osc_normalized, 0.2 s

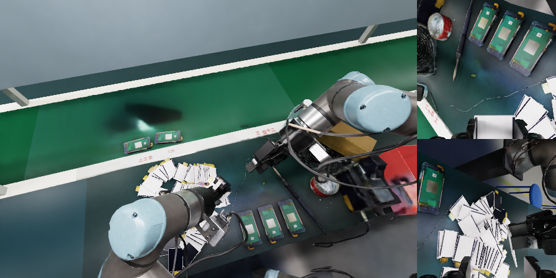R 383 -155 222, -20 74 -64, -6 64 76, 61. L 348 -48 183, 23 -55 -80, -43 69 -59, 44. Camera 224 23 735, 48 -13 -87, -26 -97 0

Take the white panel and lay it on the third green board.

[0.033, 0.092, 0.087, 0.166, 0.027, 0.030, -0.38, 0.034, 0.006, 0.125, -0.189, -0.104, -0.030, 0.23]
